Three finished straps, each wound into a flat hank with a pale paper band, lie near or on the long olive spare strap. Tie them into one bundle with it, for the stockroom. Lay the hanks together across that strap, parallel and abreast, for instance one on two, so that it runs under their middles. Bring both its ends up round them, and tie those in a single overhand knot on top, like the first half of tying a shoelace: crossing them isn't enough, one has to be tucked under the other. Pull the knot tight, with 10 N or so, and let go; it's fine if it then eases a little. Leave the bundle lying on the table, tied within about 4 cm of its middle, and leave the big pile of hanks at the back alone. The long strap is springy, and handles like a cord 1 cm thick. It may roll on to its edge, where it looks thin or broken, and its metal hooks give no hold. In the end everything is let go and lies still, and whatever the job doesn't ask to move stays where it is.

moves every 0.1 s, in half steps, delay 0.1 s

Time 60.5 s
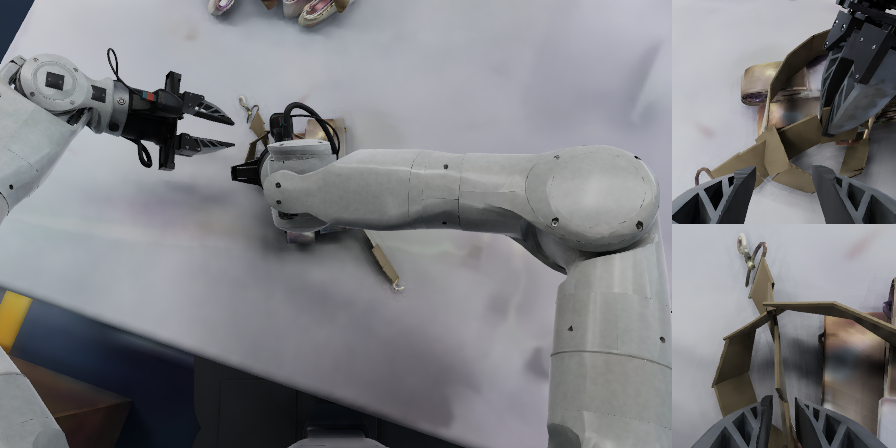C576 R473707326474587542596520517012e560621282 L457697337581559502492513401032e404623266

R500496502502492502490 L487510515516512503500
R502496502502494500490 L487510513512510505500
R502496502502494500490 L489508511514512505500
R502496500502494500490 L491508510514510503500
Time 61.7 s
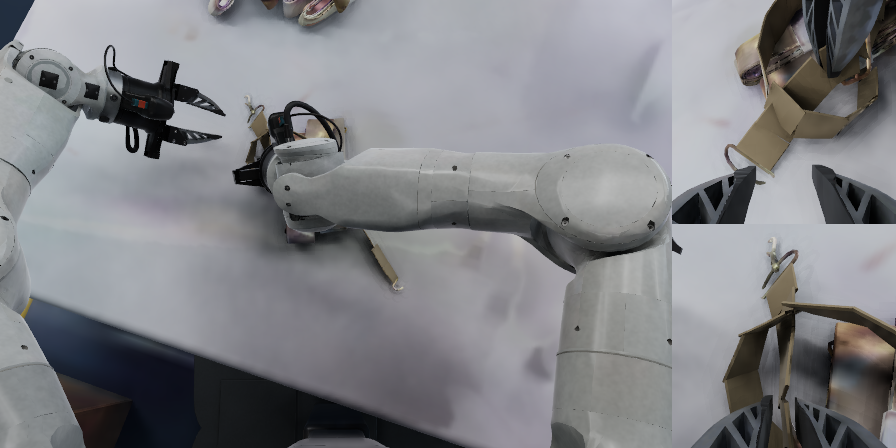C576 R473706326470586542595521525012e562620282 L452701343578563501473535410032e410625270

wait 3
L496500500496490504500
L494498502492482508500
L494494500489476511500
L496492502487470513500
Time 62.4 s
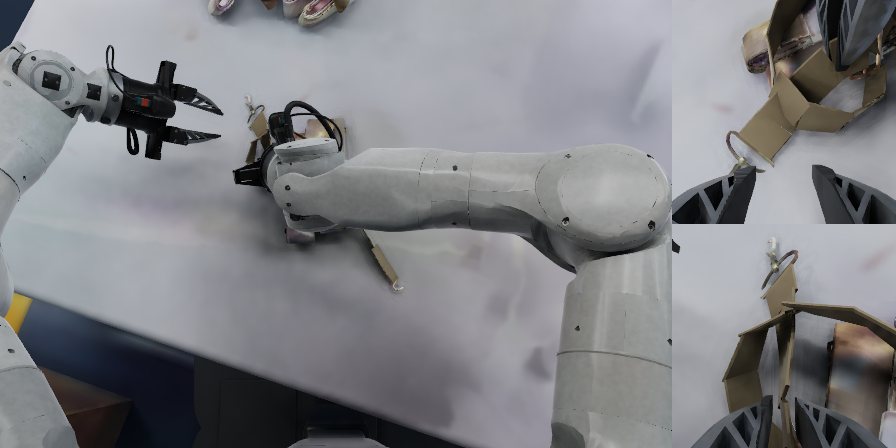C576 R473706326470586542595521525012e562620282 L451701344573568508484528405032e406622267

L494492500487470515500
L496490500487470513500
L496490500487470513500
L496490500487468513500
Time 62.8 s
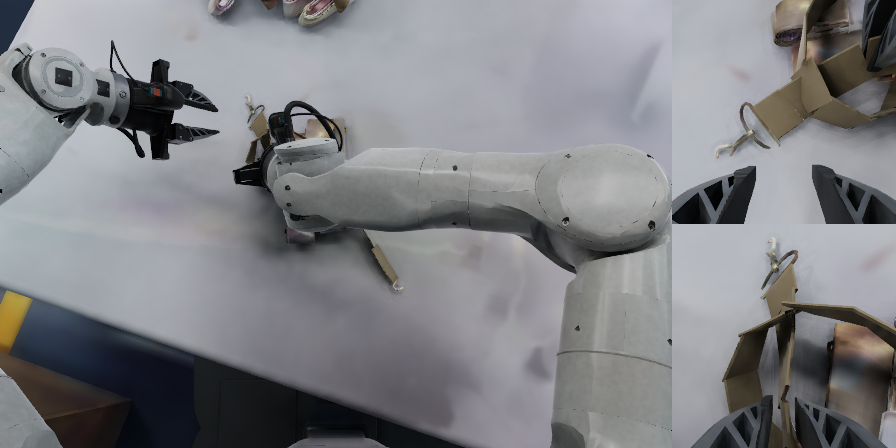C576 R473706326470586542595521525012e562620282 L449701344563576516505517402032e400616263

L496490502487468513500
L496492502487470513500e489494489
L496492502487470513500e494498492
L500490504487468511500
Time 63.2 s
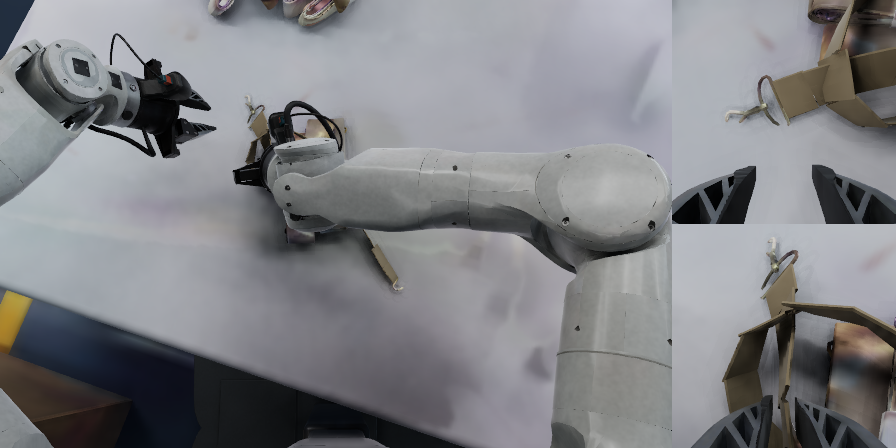C576 R473706326470586542595521525012e562620282 L447700345549584522528508404032e398613261

L500492502487468511500
L500490504487468513500
L502492504487468511500
L504492506487468511500
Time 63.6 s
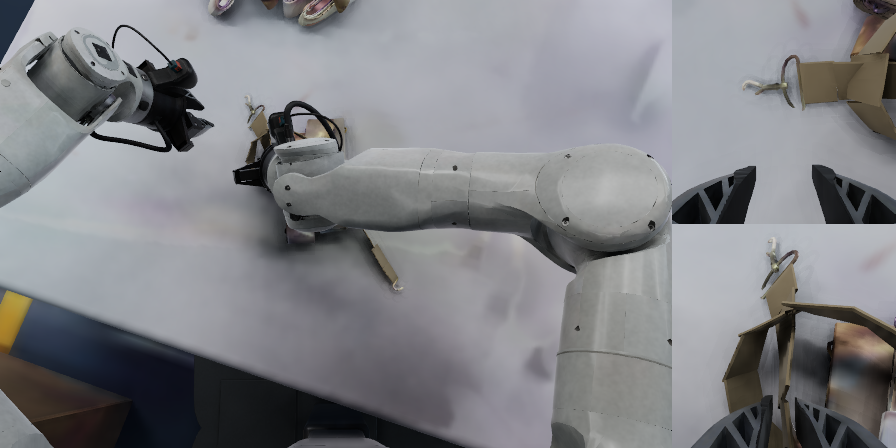C576 R473706326470586542595521525012e562620282 L446699346536591523552501414032e398612262

L504494504487468511500
L506492504488468509500
L506496502488468507500
L506498502486466507500
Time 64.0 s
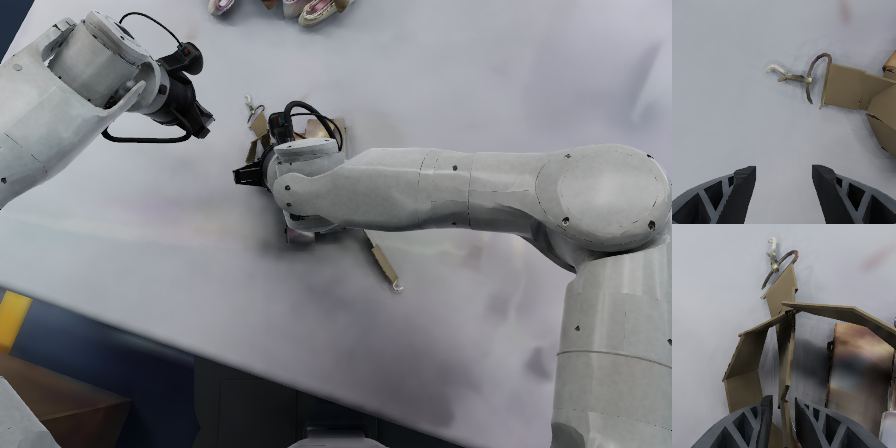C576 R473706326470586542595521525012e562620282 L446698346523595521572498430032e401612265

L506498504486466507500
L508498504488466507500
L504500504488466509500
L498498504489466511500
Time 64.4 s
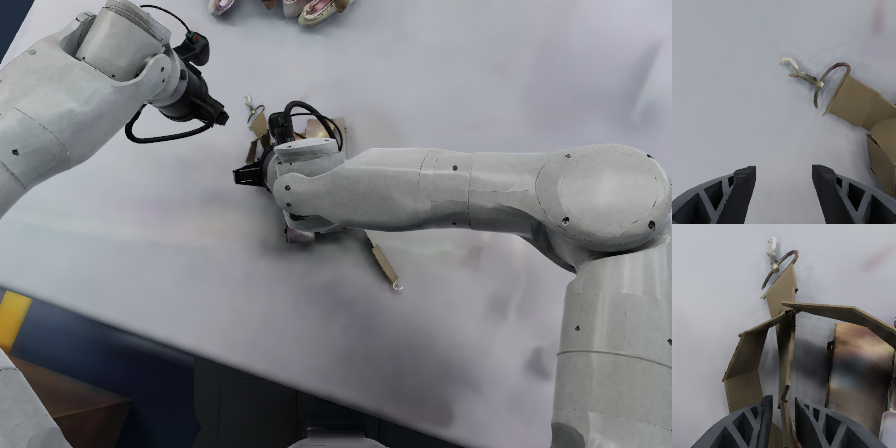C576 R473706326470586542595521525012e562620282 L448699346514598515587495452032e407611270

L498498506488464509500
L502498506488464507500
L504500506490464506500
L508500506490464504500e545480524
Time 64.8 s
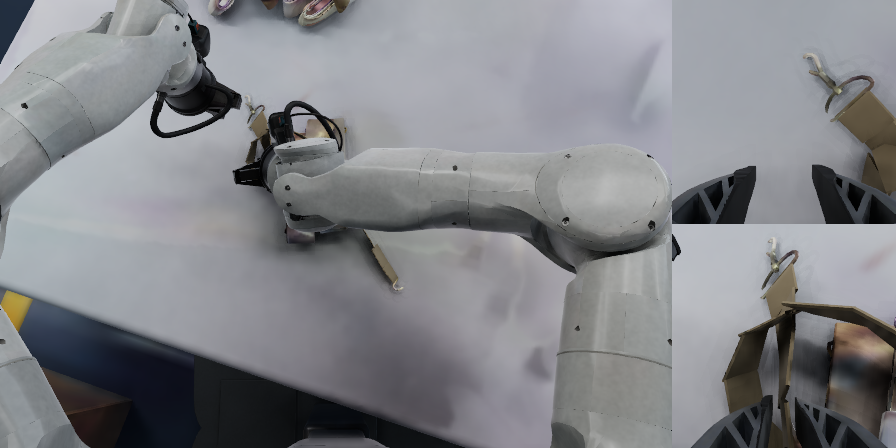C576 R473706326470586542595521525012e562620282 L449699346507599509597496478032e415607275

L510502504488464505500e551480524
L506500508490464508500
L512504505490464506500
L518506505490464504500
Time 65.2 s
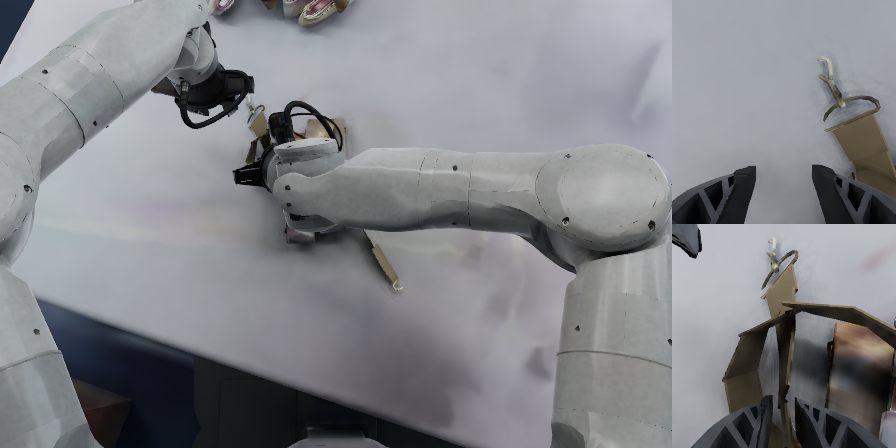C576 R473706326470586542595521525012e562620282 L453699346502600502600498505032e424607279

L528512505490464502505
L536516502490462500505e524582507
L556526499490462494500
L566532497490466491500
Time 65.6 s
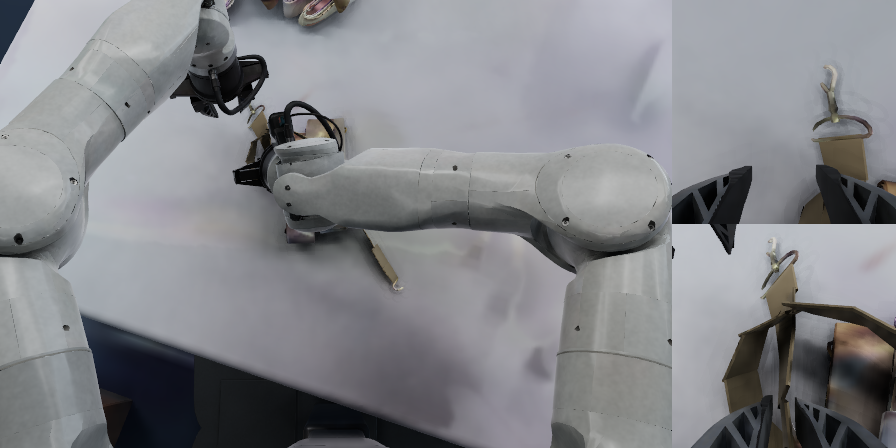C576 R473706326470586542595521525012e562620282 L459702347501600495595501532037e431615282

L544522496494480494500
L522524497498490496500
L508530500
L510532498498496500500e520538495
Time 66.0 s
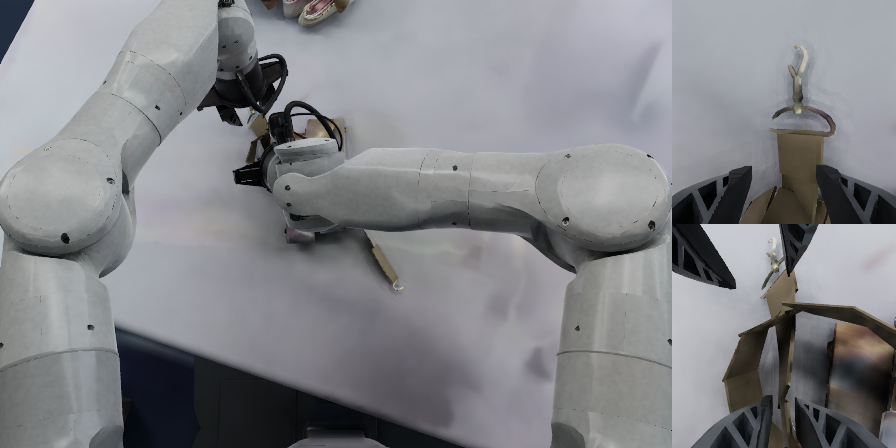C576 R473706326470586542595521525012e562620282 L465708347505600493591499541037e437623282

L506522498e516538493
L514520495498496496500
L508518498
L504516498
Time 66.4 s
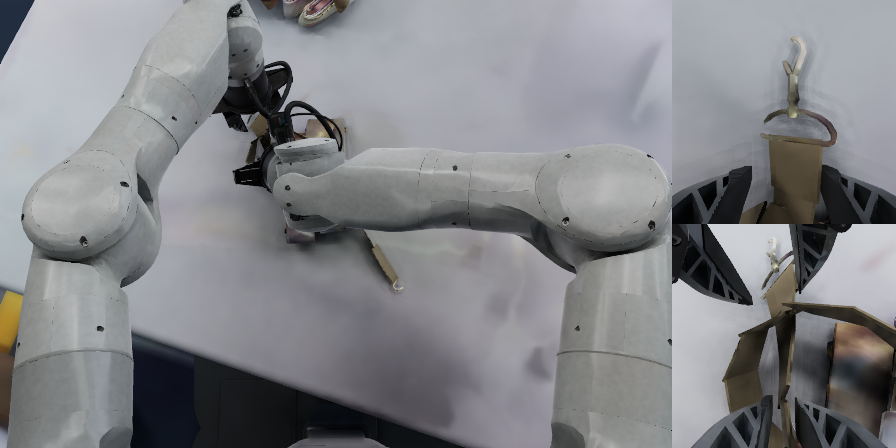C576 R473706326470586542595521525012e562620282 L466712346504600492590500543037e440628281

L502512498
L500512498
L500514500e506518496
L500512500e506518496
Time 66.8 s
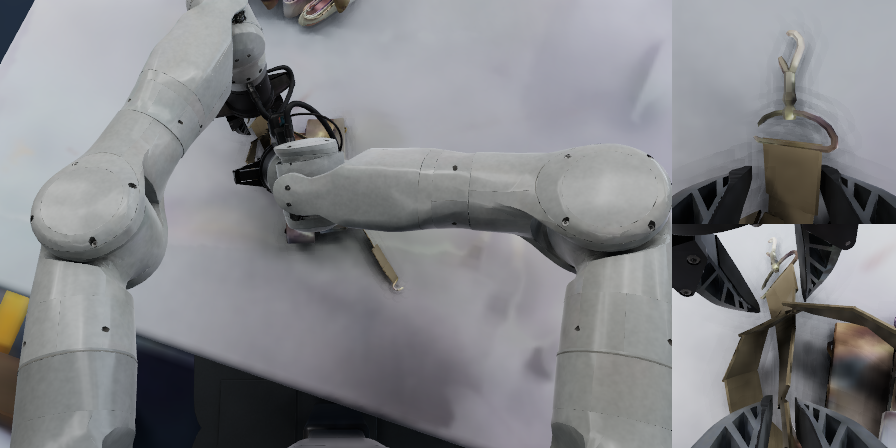C576 R473706326470586542595521525012e562620282 L466714347502600492591501542037e441629281

L508508496500498496463
L502502498500500498463
L500500500500500500478
L500500502500500500488
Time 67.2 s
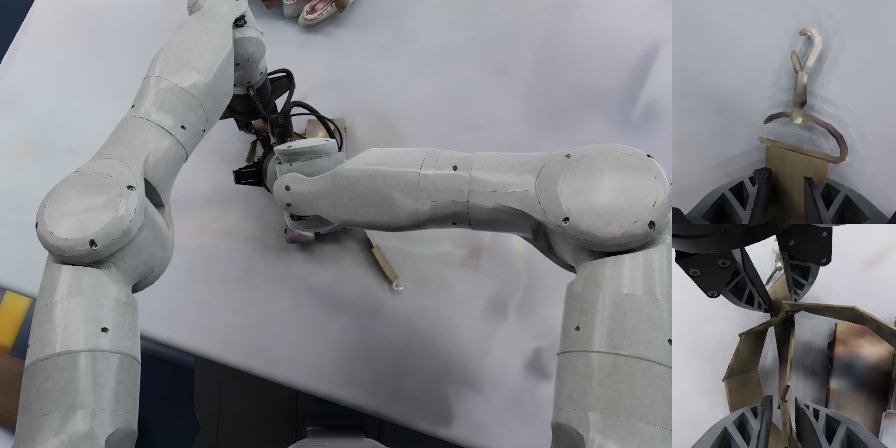C576 R473706326470586542595521525012e562620282 L467715346504600492590500543013e442631281

L500500502500500500488
L500498502500500500488
L500498500
hold
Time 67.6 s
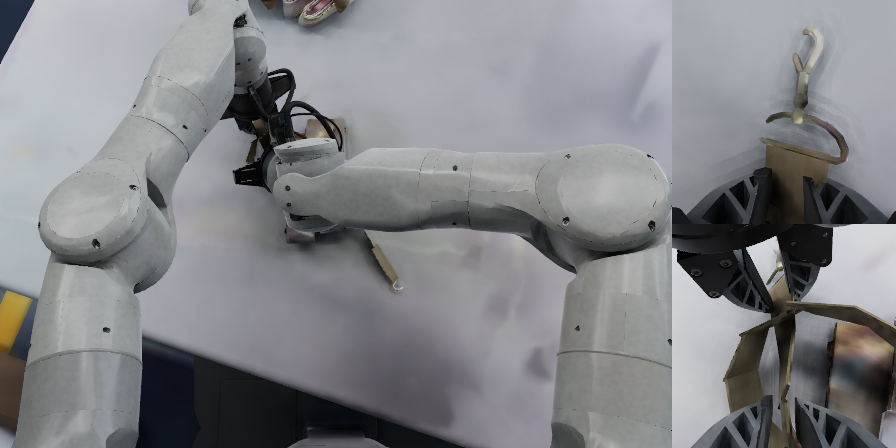C576 R473706326470586542595521525012e562620282 L467715346504600492590500543013e442631281

hold
hold
hold
R500500500500500500519
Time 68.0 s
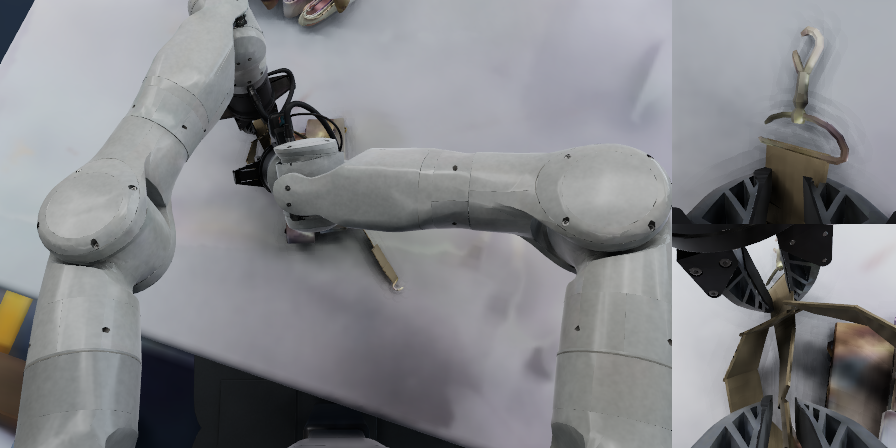C576 R473706326470586542595521525012e562620282 L467715346504600492590500543013e442631281

R500500500500500500519
R500500500500500500513
hold
hold
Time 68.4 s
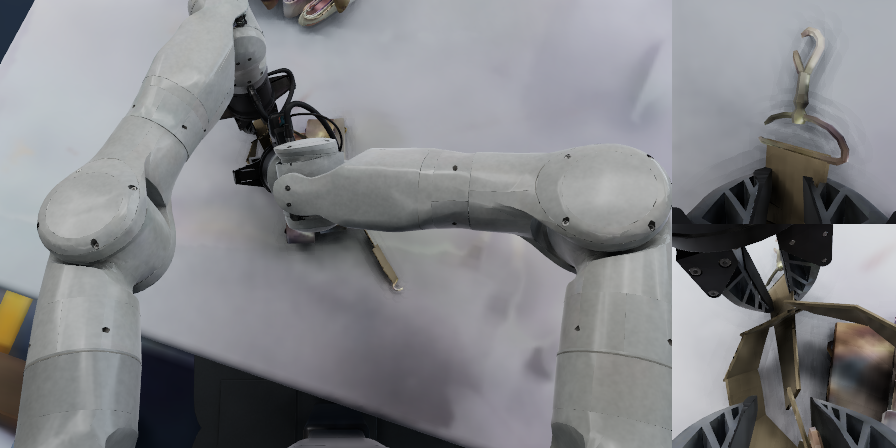C576 R473706326470586542595521525029e563620282 L467715346504600492590500543013e442631281

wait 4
R502470490
R503442482
R509412474
R518400467500498498500
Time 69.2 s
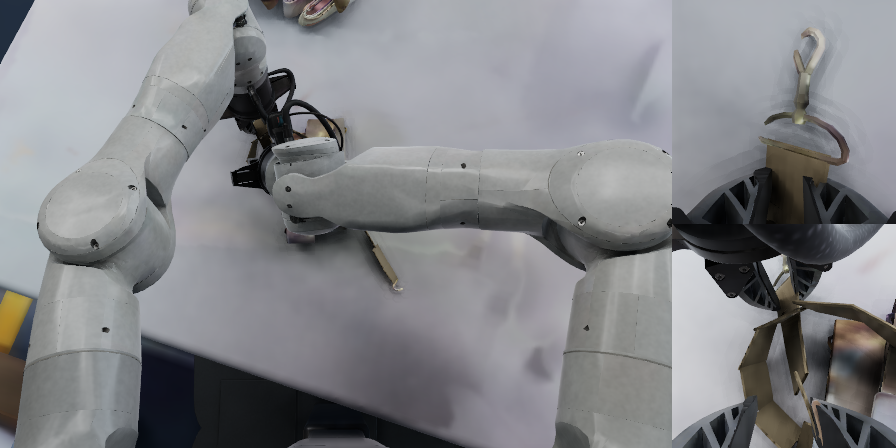C576 R474697322470586541595520525029e566616282 L467715346504600492590500543013e442631281

R536430464498494494500e547474488
R550466463496490490500e549490486
R560490457491490488500
R560496457489488489506
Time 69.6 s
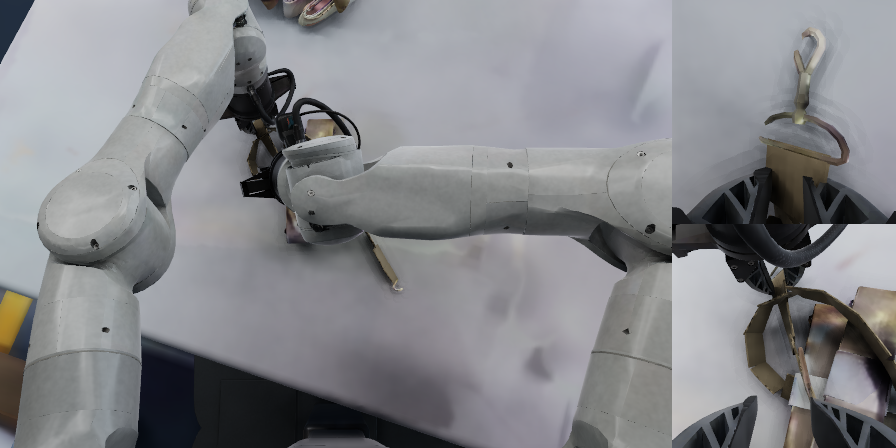C576 R483688313474590536594515531029e574611280 L467715346504600492590500543013e442631281

R562500461491488488506
R564504461491488486500
R541502476494494492500
R539500478496494492500e527504485
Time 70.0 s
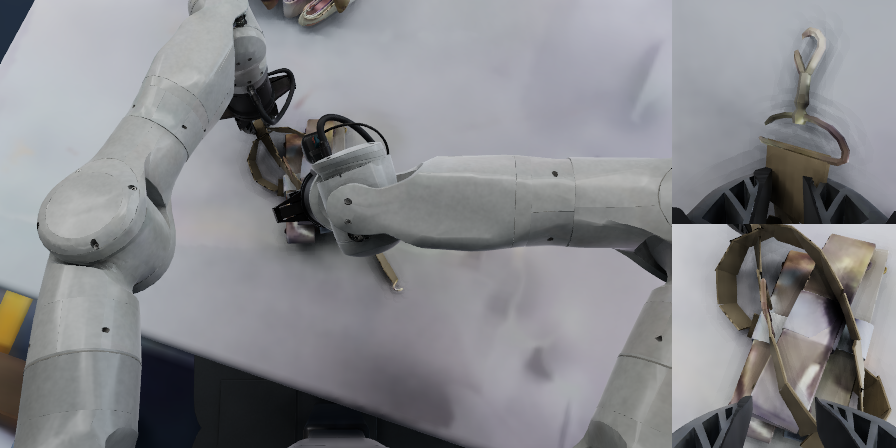C576 R493688305478593528592510538034e582609276 L467715346504600492590500543013e442631281

R552504463491488488500
R560506455489488489500
R541504474494494492500
R539502476496494492506
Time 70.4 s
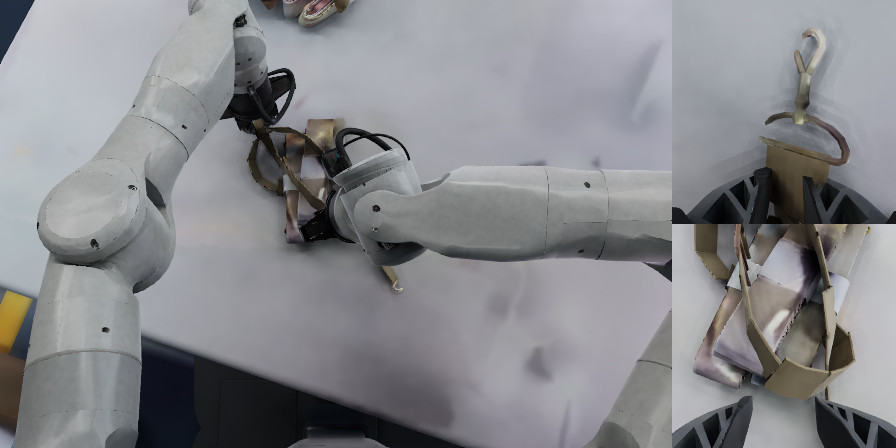C576 R503689298483596522590506544034e588608273 L467715346504600492590500543013e442631281

R545502470494490490506
R545502470494492490500
R537502476496494492500
R525502483496496494500
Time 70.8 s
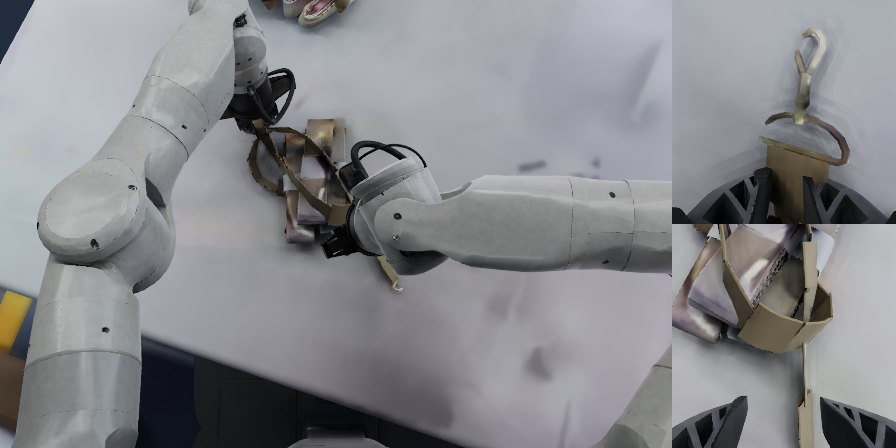C576 R511690292488598517587502550040e592607270 L467715346504600492590500543013e442631281

R521502487496496496500
R519500487498496496500e514508491
R517500489498498496500
R511502487496498498500
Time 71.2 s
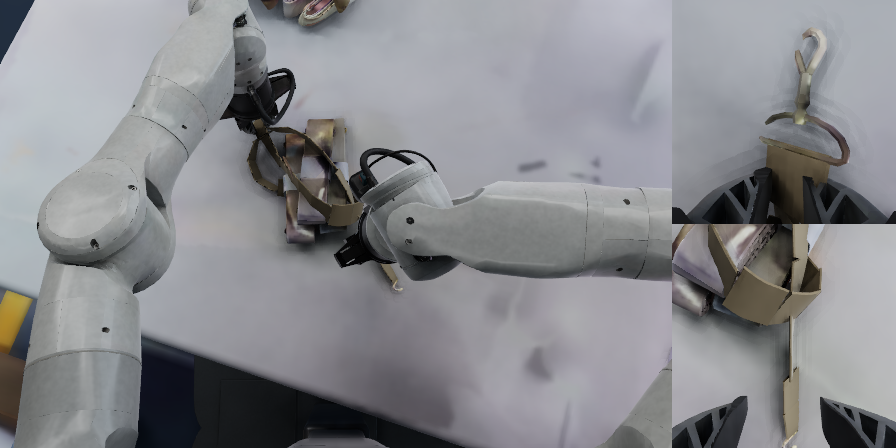C576 R515690290491599514586501552040e594607268 L467715346504600492590500543013e442631281

R511502489498496498500
R511502489
R512502491498498496500
R512502491
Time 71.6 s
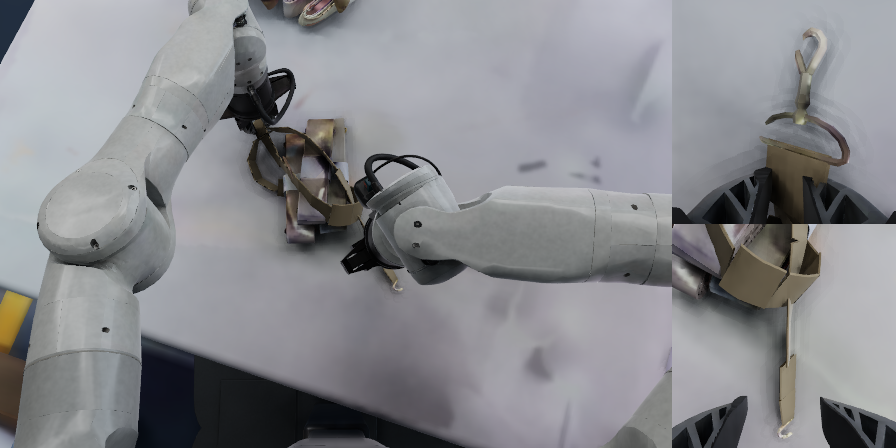C576 R517691288492599512585500553040e596607267 L467715346504600492590500543013e442631281

R506500498
R504500500
hold
hold
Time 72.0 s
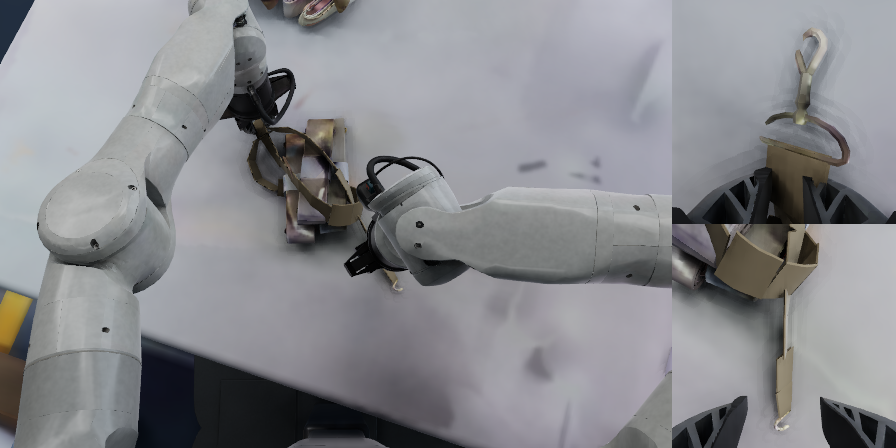C576 R518691288492599512585500553040e596608267 L467715346504600492590500543013e442631281

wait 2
R502524502500498500500
R502548502
R502568498498498500500
R500574498
R500556496496498498500
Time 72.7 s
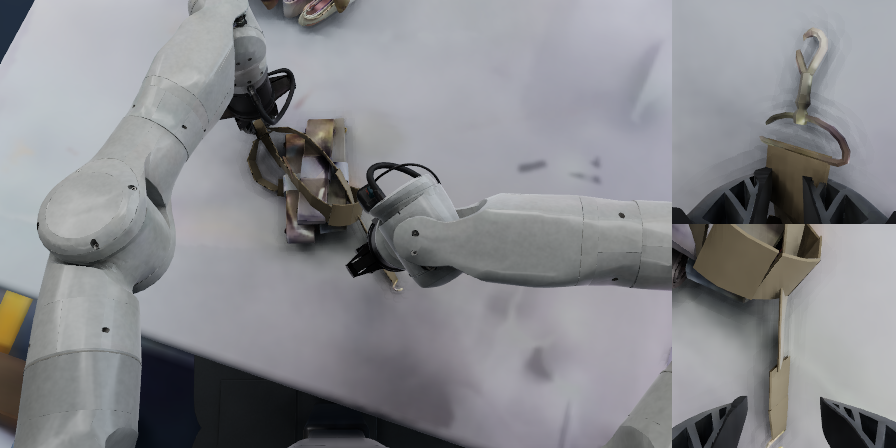C576 R518702289492599513583499555040e595613267 L467715346504600492590500543013e442631281

R498548496
R494550502
R496552500e492540500
R494546500e492538500
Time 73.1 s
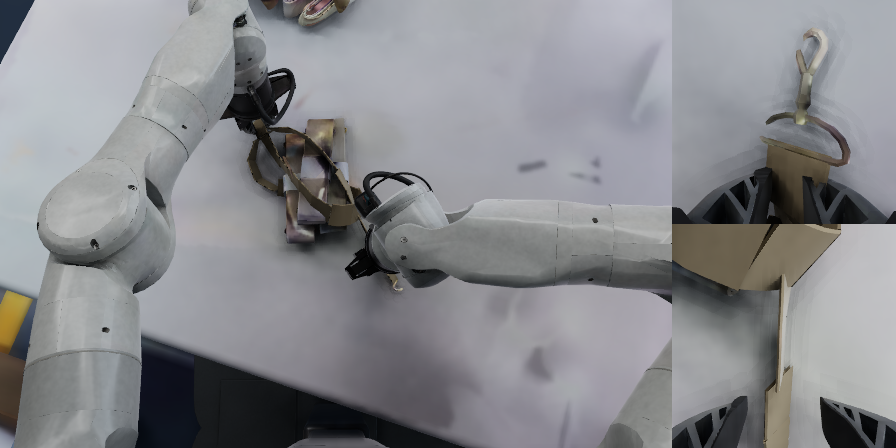C576 R518711290493599513583499556040e594618268 L467715346504600492590500543013e442631281

R496528496498500502461
R496510494498500502461
R498502498500500500476
R498500500500500500489
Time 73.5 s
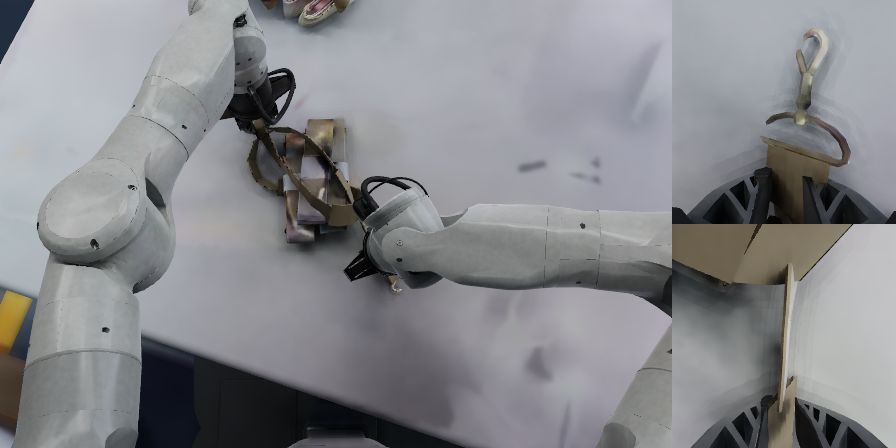C576 R518714290492599512583500556012e593621268 L467715346504600492590500543013e442631281

R498500498500500500490
R498500498500500500490
R504484492 L494488500506498502490
R509468488 L488474501510496506490
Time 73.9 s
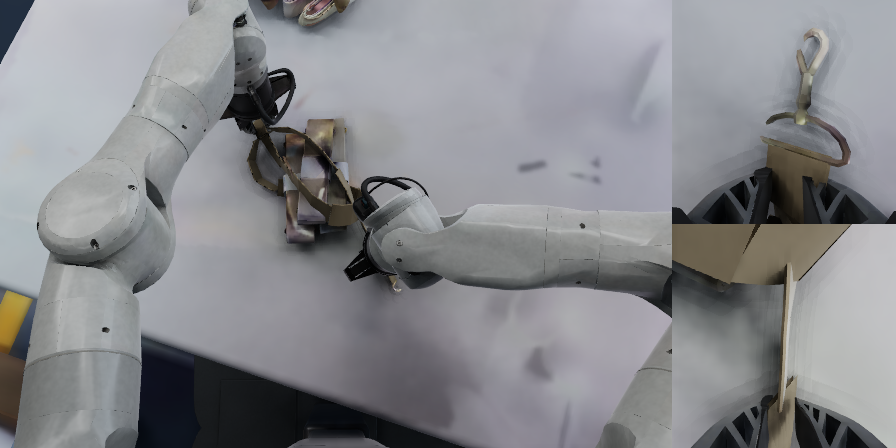C576 R518714289493599512583500556012e594621268 L467714346504600493590500544013e440630280

R514460491 L486468501510496506490
R514462493 L492470500510498504490
R508478496 L496482500506500502490
R504490502 L500494500
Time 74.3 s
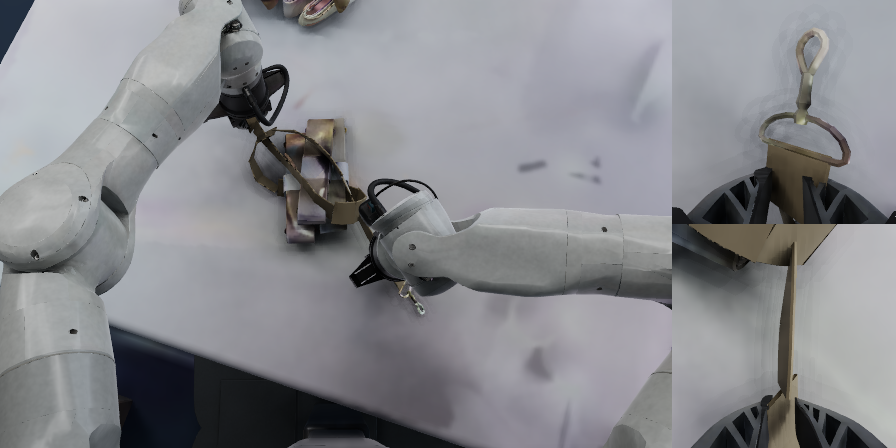C576 R520707287492599512583500556012e596618266 L464709346501600500589500546013e431629279

R502498502
hold
hold
R514492509500490500490 L488490491502494502490
R529486517500480500490 L471478479506488504490
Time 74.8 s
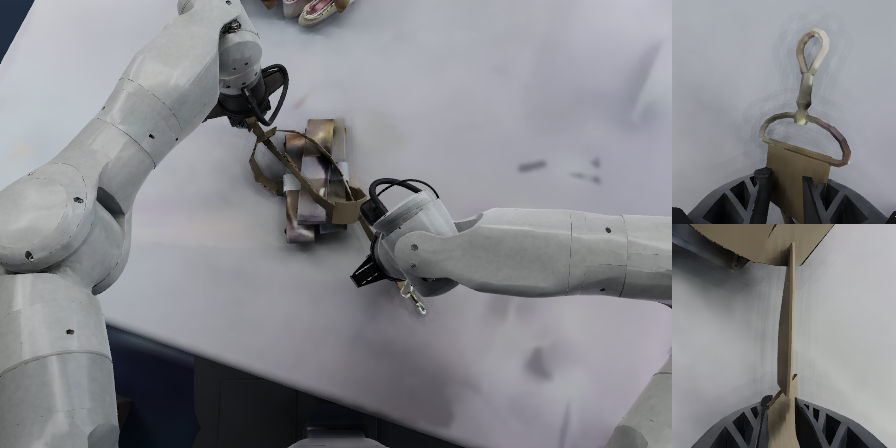C576 R521707287492599511581500559012e598617264 L464708345500600500588500548013e427629278

R543482526502476500490 L456470468508484506490
R550480530502472500490 L452466462510482508490
R537486522500484500490 L471476475506488504490
R541486526500482498490e519470481 L473480473506486504490
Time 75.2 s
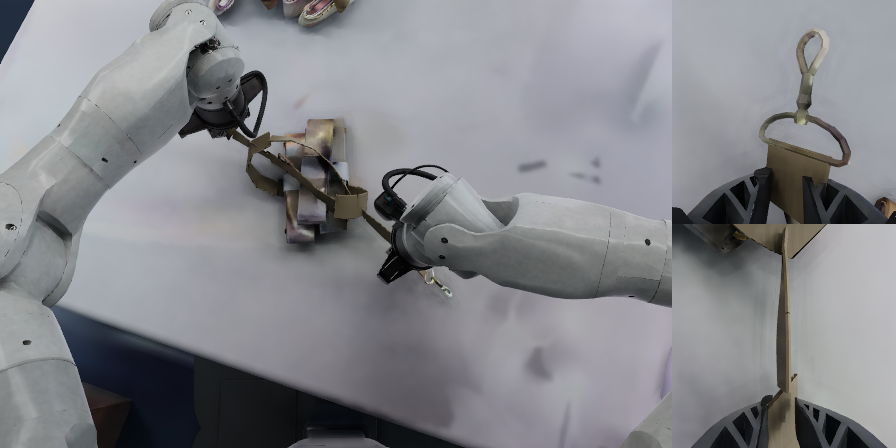C576 R528704291490599509569500573012e603613260 L455703340495600506582500558013e415627272

R552484532500470498490e515442483 L466480466506476506490
R566478549504470496490 L462484462506476506490e453478472
R567474559504470494490 L470490463504478506490e461478476
R548482544502482496490e498452496 L477494473502484506490
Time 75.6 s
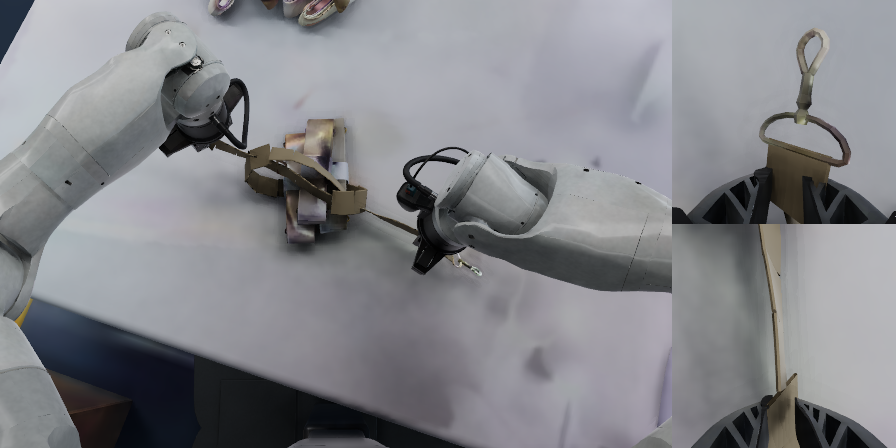C576 R539701296489599505549501587012e605605257 L448699333490599509570500572013e407625268

R546486544502484494490 L481496477502486504490
R550486550502476494490 L479496475502482504490
R553486553504478494490 L479498473502482504490
R555488551502480492490e475450515 L481500473502484504490e479482485
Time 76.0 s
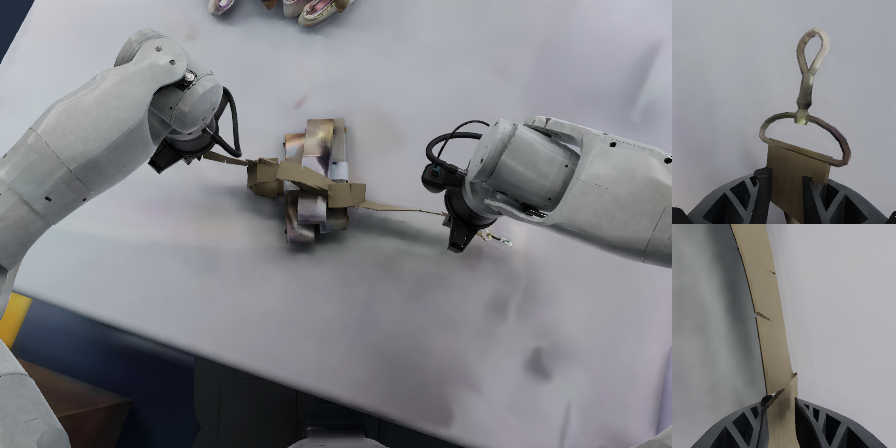C576 R549700304492600503536500593012e603597258 L444698328486599510560500580013e402623264

R555490553500478490490e467450520 L477500471502484504490e479480483
R557486557502478490490 L475496475502484504490
R555488553502478492490 L473498475502488502490
R554492547500480492490 L473500477502492502490
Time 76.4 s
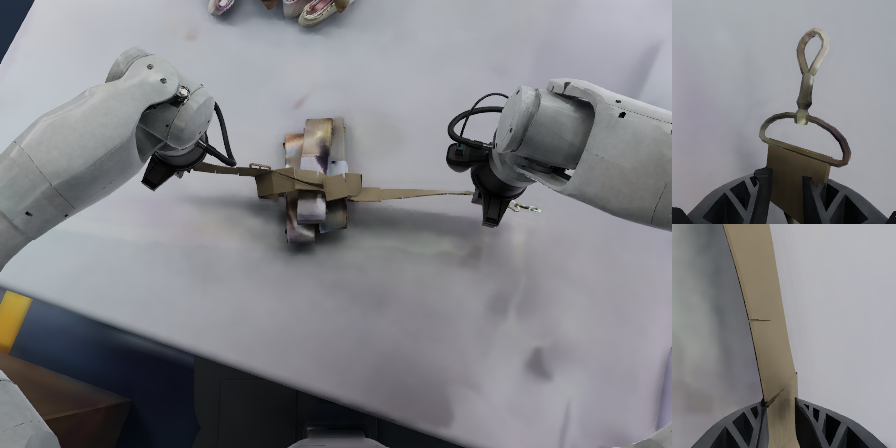C576 R559699313496600501520500598012e599590260 L440697323484598510551500586013e398621261

R548494542500484492490 L475502481500494502490
R533496526502492494490 L483504487
R531498519502496496490 L481504489500496502490e492486492
R529500517 L481504489e492484492
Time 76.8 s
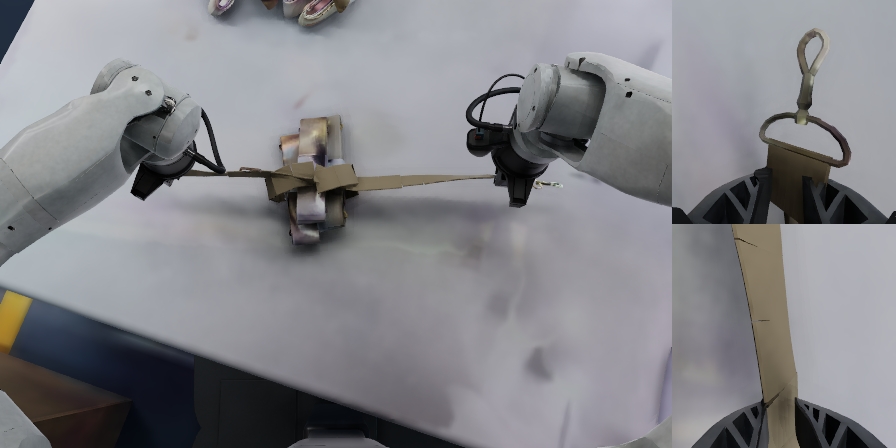C576 R566698318498600500511500599012e597589262 L437698320483598510548499588013e396620258

R531500517 L480502493
R525500511500498498490 L486502495
R524502509 L486502493
R524502509 L484502493
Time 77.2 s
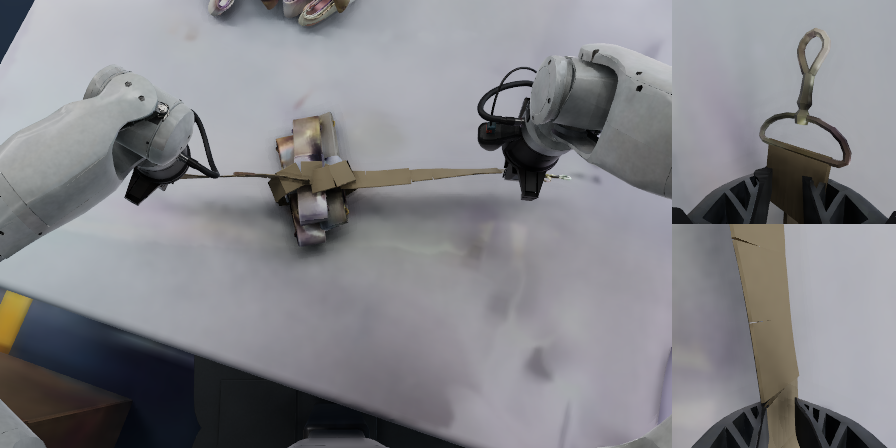C576 R569698321498600500510500600012e597589262 L435697319483598511548499588013e394618257

R522502507 L484502493
R522502507 L484504493
R522502507 L484504495
R522502505 L486504495
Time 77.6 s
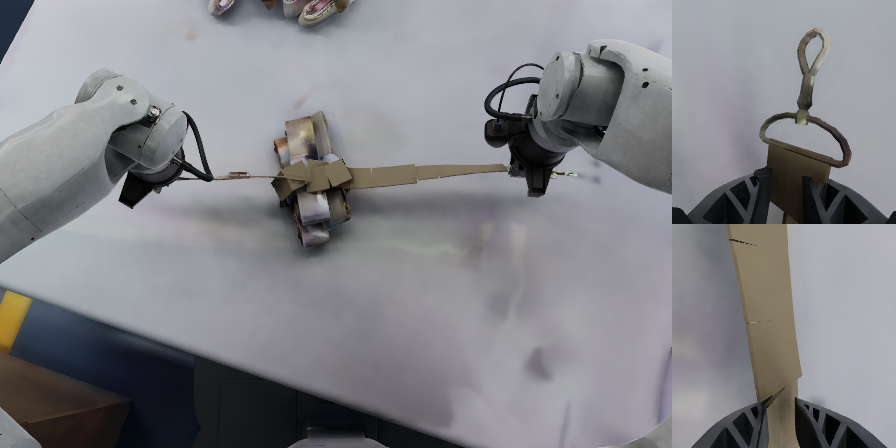C576 R571698322498600500510500600012e597589262 L433697318483598511548499588012e393618255

R518502503 L488504495
R516502501 L490504496e498490500
R514502503 L490504496e500490502
R514502503 L490500498
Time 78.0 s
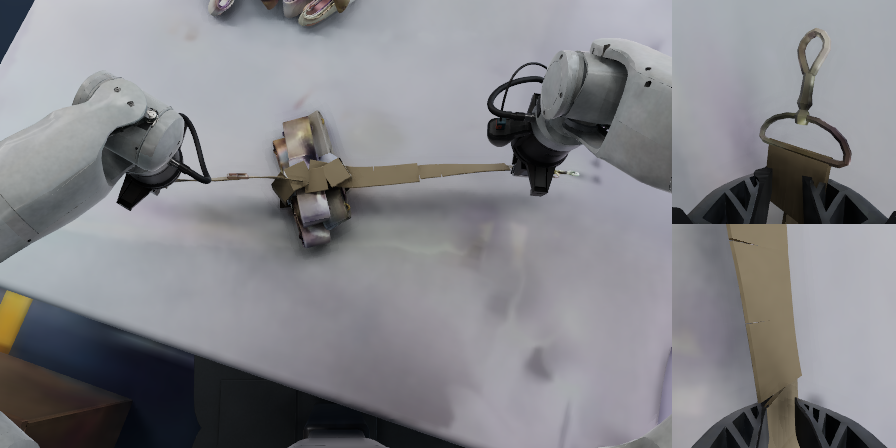C576 R572698322498600500510500600012e597589262 L432698318483598511548499588012e393617255

R510502502 L492500498
R510502500 L492502498
R508500500 L492502498
R508500502 L492502500
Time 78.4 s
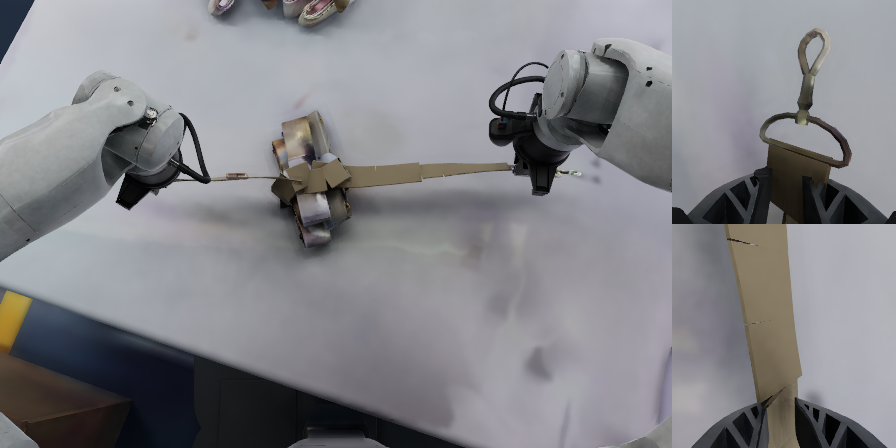C576 R573698322499600500510500600012e597589262 L432698318483598511548499588012e393616255

R506500502 L492502500
R506500502 L492502498
R506500502 L492502500
R506500502 L492502500
R506500502 L494502500
R506500502 L494502498
R506500502 L494502498
R506500502 L494502498
R512500501 L488502499
R516500501 L482502499
R518500503 L482502499
R518500503 L486502499
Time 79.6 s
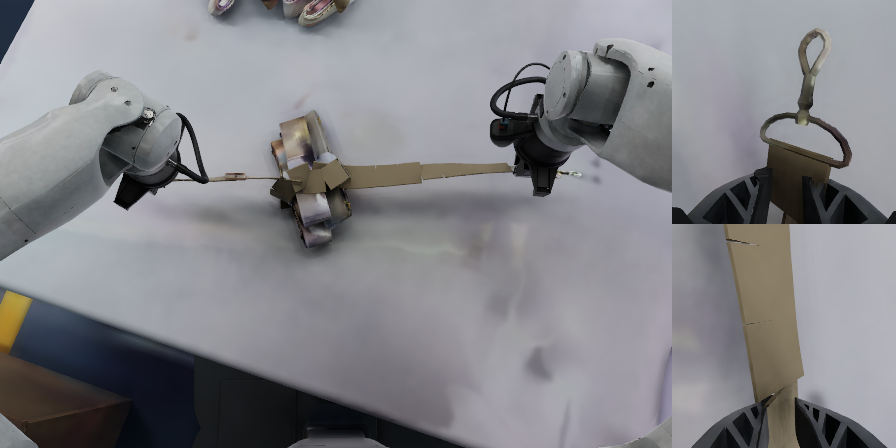C576 R573698322498600500509500600012e597589261 L431698318483598511549499587012e392616255

R518500503 L486502499
R516502503 L486502499
R516502503 L486502499
R516502503 L488502499
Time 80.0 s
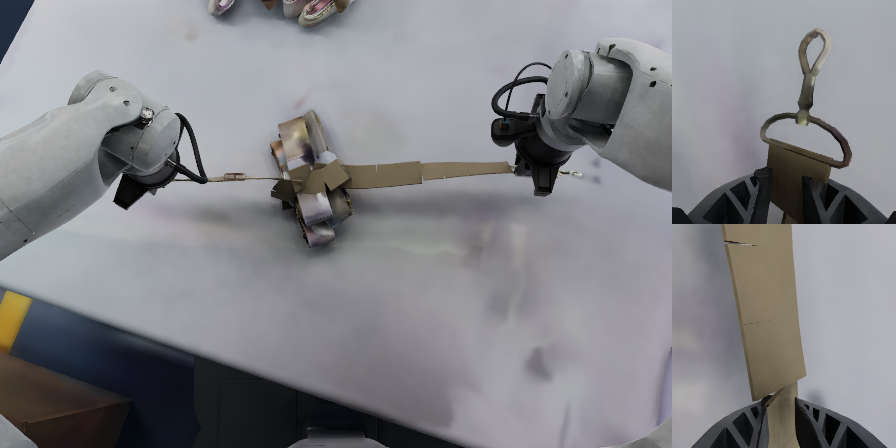C576 R573698322498600500509500600012e597590262 L431698318483598511549499587012e392617255

R516502503 L488502499
R516502503 L486502499
R516502503 L486502499
R516502503 L488502499
R516502503 L488502499
R516502503 L488502499
R516502503 L488502499
R516502503 L488502499
R512514503 L490514498
R508528502 L494528498
R502534502 L496536498
R498534502 L500536498
R494534500 L504536498
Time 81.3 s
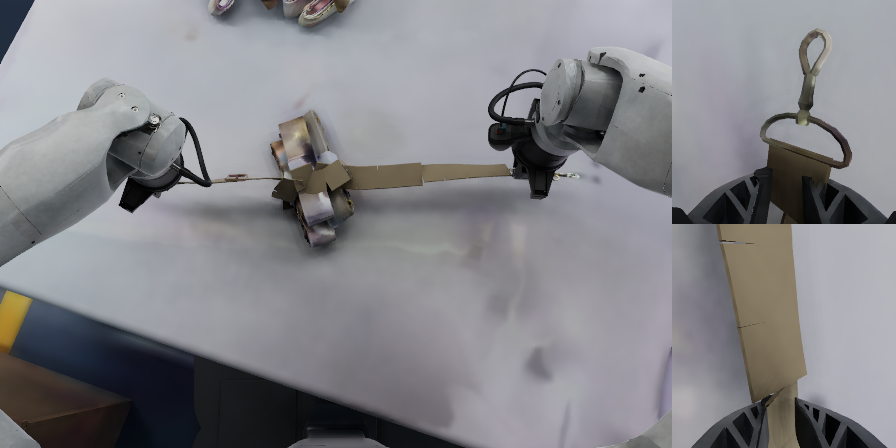C576 R574703322499600501510499600012e597592263 L432703318483598511548499588012e393618256

R490536498 L506536498
R486534499 L508536498
R484534497 L510536498
R486520497498500500540 L508522498498502500539
